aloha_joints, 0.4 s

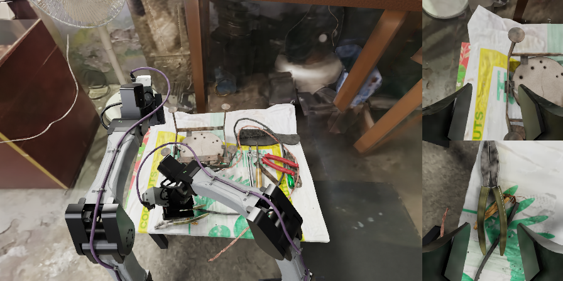R joints 50 116 94 -51 -22 -51, 248 129 90, -12 44 -89, 97 24 0, 60. L joints -2 104 101 -25 -2 -2, 527 219 287, 88 1 -47, 2 -100 1, 60. Camera -50 15 854, 62 -1 -78, -3 -100 -2
[-0.032, 1.808, 1.754, -0.443, -0.041, -0.029, 0.69, 0.874, 2.030, 1.644, -0.894, -0.384, -0.882, 0.69]

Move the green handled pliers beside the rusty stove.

[-0.032, 1.808, 1.754, -0.443, -0.041, -0.029, 0.69, 0.843, 1.959, 1.804, -1.146, -0.394, -0.921, 0.68]
